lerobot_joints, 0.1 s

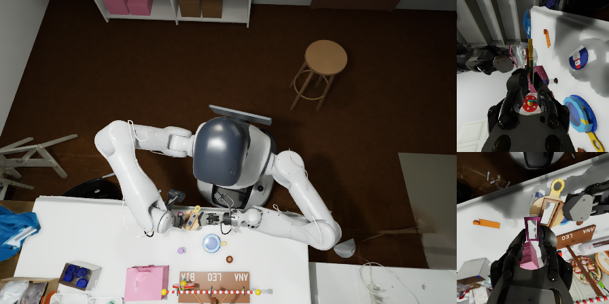R joints -103 61 122 -114 -101 -39 -59, 312 -156 175, -11 13 -99, 6 99 13, 27. L joints -17 -48 43 -132 111 26 -20, 286 -68 127, 28 -95 -13, -4 13 -99, 6. Camera 328 77 1340, -31 -8 -95, -25 97 0
{"right_j1.pos": -103.2, "right_j2.pos": 60.6, "right_j3.pos": 122.1, "right_j4.pos": -113.8, "right_j5.pos": -100.8, "right_j6.pos": -39.2, "right_j7.pos": -59.3, "right_grip.pos": 22, "left_j1.pos": -16.9, "left_j2.pos": -48.4, "left_j3.pos": 43.1, "left_j4.pos": -132.0, "left_j5.pos": 111.2, "left_j6.pos": 26.0, "left_j7.pos": -20.1, "left_grip.pos": 5}

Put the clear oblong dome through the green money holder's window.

{"right_j1.pos": -102.5, "right_j2.pos": 63.2, "right_j3.pos": 122.8, "right_j4.pos": -113.5, "right_j5.pos": -92.7, "right_j6.pos": -42.7, "right_j7.pos": -55.8, "right_grip.pos": 0, "left_j1.pos": -16.9, "left_j2.pos": -48.4, "left_j3.pos": 43.1, "left_j4.pos": -132.0, "left_j5.pos": 111.2, "left_j6.pos": 26.0, "left_j7.pos": -20.1, "left_grip.pos": 0}
